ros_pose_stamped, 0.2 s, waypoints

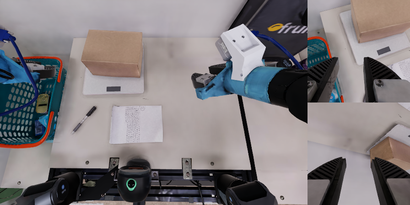R 327 -163 229, 53 29 -79, -46 89 2, 42. L 345 296 225, 51 -21 -83, -31 -95 4, 40. Camera 141 -24 583, 28 1 -96, 1 -100 -1
right_pose: {position: {x: 0.3270, y: -0.1628, z: 0.2291}, orientation: {x: -0.222, y: 0.920, z: 0.085, w: 0.311}}
right_gripper: {position: 0.0419}
left_pose: {position: {x: 0.3452, y: 0.2961, z: 0.2248}, orientation: {x: 0.946, y: -0.145, z: 0.282, w: 0.066}}
left_gripper: {position: 0.0403}

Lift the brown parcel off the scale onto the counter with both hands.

right_pose: {position: {x: 0.3788, y: -0.1122, z: 0.2039}, orientation: {x: -0.272, y: 0.901, z: 0.113, w: 0.320}}
right_gripper: {position: 0.0238}
left_pose: {position: {x: 0.4033, y: 0.2998, z: 0.1934}, orientation: {x: 0.930, y: -0.203, z: 0.291, w: 0.094}}
left_gripper: {position: 0.0192}
